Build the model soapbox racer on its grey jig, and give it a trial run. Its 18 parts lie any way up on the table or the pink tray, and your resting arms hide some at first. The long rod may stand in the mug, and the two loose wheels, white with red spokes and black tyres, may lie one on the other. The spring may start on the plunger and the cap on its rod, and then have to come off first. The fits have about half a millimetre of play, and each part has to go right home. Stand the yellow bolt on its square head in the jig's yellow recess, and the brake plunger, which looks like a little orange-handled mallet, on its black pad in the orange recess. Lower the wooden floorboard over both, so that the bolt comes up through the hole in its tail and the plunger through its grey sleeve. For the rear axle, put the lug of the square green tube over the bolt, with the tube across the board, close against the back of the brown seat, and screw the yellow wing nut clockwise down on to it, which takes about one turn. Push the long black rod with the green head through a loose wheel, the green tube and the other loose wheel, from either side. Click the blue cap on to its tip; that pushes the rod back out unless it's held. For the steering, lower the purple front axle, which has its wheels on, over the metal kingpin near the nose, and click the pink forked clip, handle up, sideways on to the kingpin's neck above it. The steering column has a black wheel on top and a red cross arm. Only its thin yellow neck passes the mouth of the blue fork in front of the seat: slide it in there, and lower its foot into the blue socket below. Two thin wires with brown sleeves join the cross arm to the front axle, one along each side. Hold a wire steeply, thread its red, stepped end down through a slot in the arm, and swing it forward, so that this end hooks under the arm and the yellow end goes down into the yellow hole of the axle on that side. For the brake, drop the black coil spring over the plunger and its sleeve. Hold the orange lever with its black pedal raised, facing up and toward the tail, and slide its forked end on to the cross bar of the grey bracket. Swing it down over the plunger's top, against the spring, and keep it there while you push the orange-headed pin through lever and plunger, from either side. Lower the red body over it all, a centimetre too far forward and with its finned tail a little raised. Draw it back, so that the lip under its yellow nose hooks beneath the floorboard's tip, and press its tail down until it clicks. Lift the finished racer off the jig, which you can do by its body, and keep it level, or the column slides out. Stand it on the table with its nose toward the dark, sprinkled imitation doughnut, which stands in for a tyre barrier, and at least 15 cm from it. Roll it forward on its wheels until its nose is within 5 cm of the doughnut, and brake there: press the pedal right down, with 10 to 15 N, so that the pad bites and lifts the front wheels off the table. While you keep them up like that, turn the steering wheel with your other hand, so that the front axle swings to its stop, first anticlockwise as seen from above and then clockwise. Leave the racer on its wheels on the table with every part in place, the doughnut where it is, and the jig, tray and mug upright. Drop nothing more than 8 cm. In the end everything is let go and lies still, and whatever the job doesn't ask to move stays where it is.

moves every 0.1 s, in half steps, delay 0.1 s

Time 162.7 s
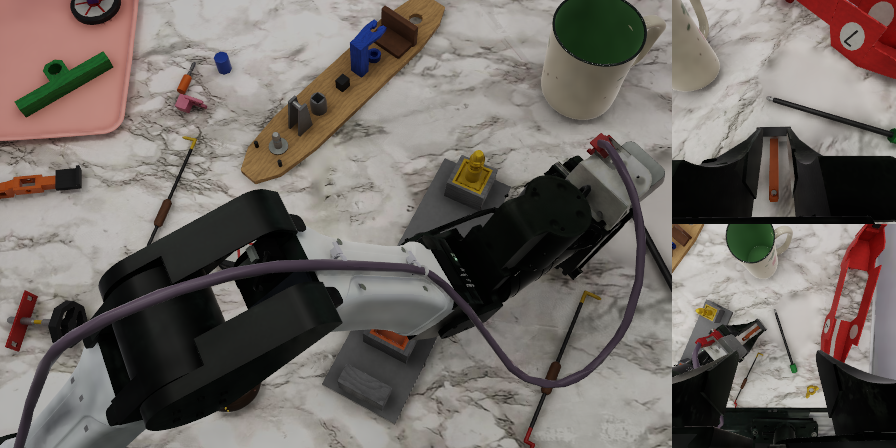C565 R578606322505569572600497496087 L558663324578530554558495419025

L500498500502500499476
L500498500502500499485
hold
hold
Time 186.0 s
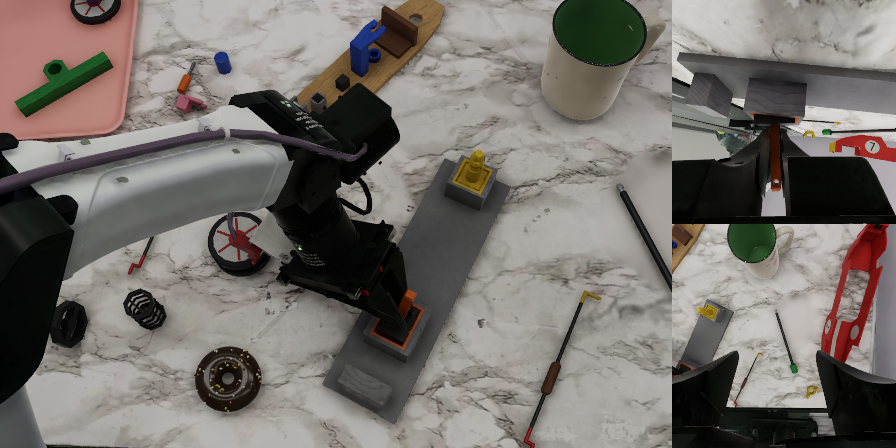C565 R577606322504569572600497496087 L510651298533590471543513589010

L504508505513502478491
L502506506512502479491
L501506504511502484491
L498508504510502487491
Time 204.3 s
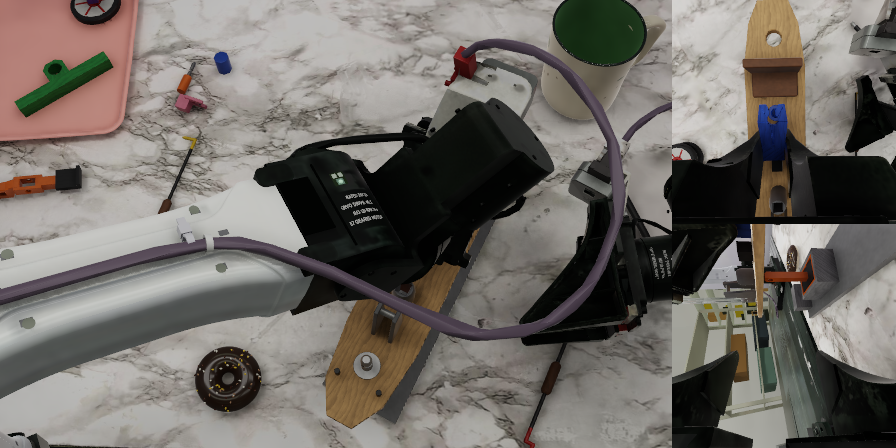C565 R533644291403523500523596514087 L515635311536570562589496454020

L497500502
L497500502494500502490
L497500502494502502490
L497498502494502502490
L500498500494502502490
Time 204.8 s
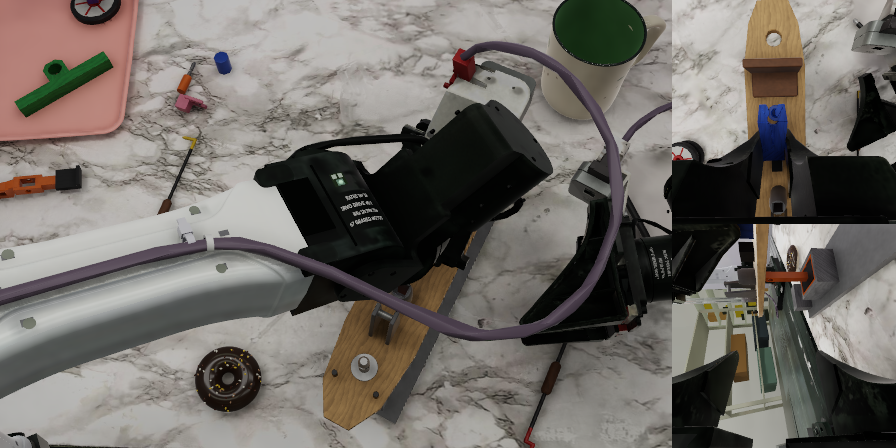C565 R533644291403523500523596514087 L514635311535571561589496454020

L503496500
L504494502
L505494504
L504500505
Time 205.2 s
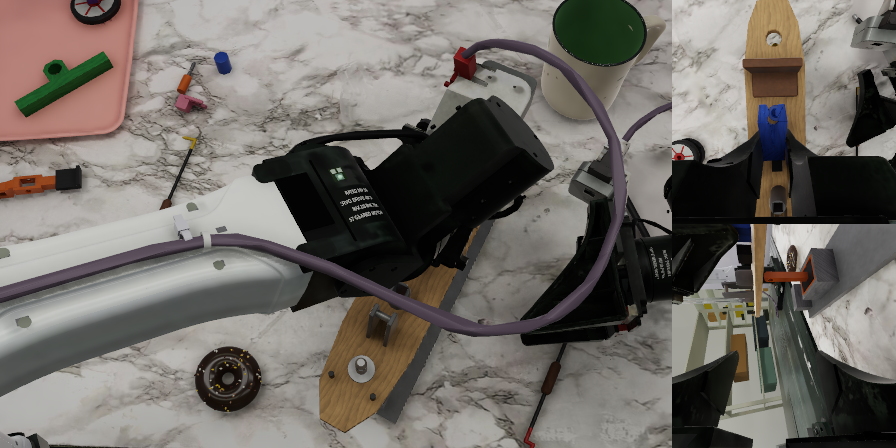C565 R533644291403523500523596514087 L514634311535572560588496453020

L501508502
L500508500
L503506500
L501506502
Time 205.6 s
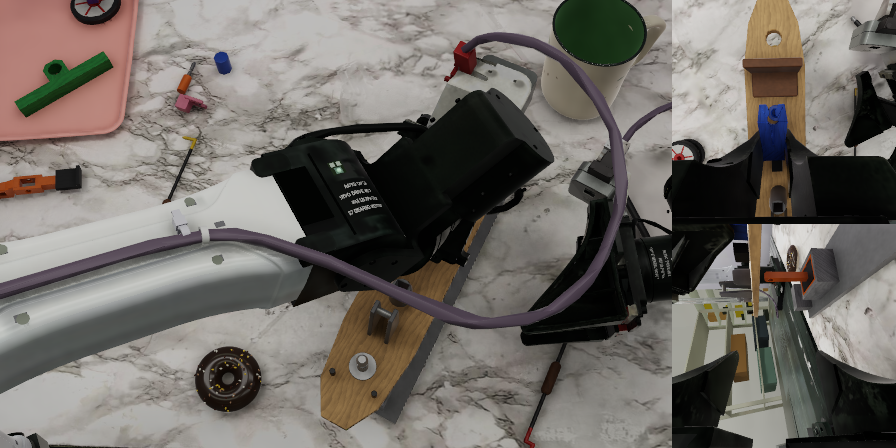C565 R533644291403523500523596514087 L514634311535572559588495453020

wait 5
L501502502
L501506502
L501510502
L501514502
L501518502
L500522500
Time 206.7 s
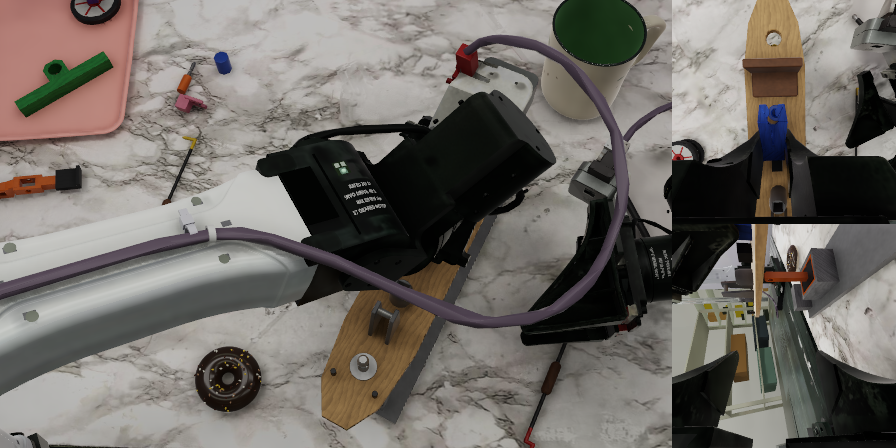C565 R533644291403523500523596514087 L515635311535573559588496453020

L497526500
L496530498
L494534499
L494530499
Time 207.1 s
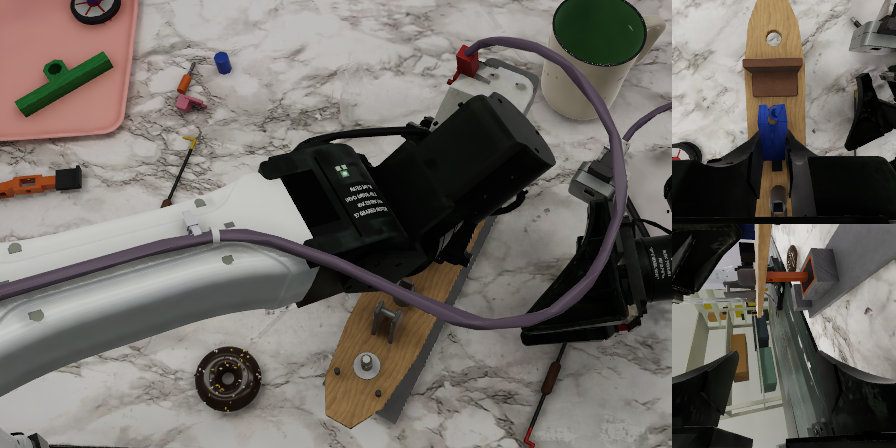C565 R533644291403523500523596514087 L515636311536572559588495453020

L496528498
L493524498
L493522498
L493522498
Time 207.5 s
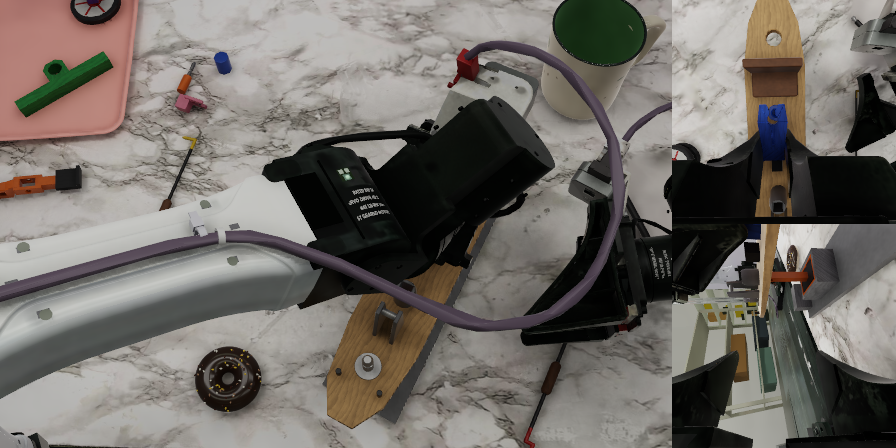C565 R533644291403523500523596514087 L516637312536572559588495453020

L493522498
L492522496
L492518496
L491516494
